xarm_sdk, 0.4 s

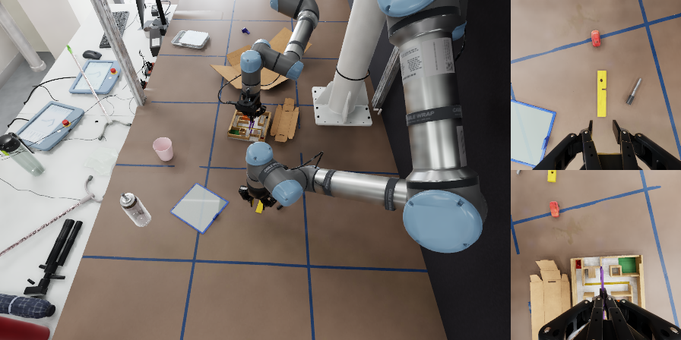R 424 168 65, -1 1 -100, 98 -20 -1, 4. L 383 598 57, 0 0 -100, -96 27 0, 43. Camera 372 1111 1020, 2 -57 -82, -100 -3 -1
right.set_servo_cartesian([423.5, 167.8, 65.0, -179.6, -0.3, 78.2])
right.set_gripper_position(36)
left.set_servo_cartesian([383.1, 597.8, 56.7, -180.0, -0.2, -105.7])
left.set_gripper_position(421)

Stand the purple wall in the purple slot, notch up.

right.set_servo_cartesian([423.5, 167.4, 61.2, -179.6, -0.3, 78.1])
right.set_gripper_position(0)
left.set_servo_cartesian([382.9, 597.9, 56.7, -179.9, -0.2, -105.7])
left.set_gripper_position(419)
